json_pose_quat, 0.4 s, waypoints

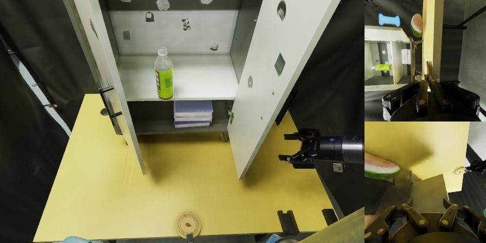R 469 -344 301, 40 72 -57, -87 49 0, 88. L 249 -30 15, 99 8 -9, -9 -1 -100, 6. Camera 85 9 932, 62 -2 -78, -3 -100 1
{"right": {"position": [0.469, -0.344, 0.301], "rotation": [0.401, -0.447, 0.764, 0.234], "gripper": 0.088}, "left": {"position": [0.249, -0.030, 0.015], "rotation": [0.496, -0.543, 0.499, -0.458], "gripper": 0.006}}

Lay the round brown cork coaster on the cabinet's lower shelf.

{"left": {"position": [0.248, -0.031, 0.053], "rotation": [0.496, -0.544, 0.499, -0.458], "gripper": 0.000}}
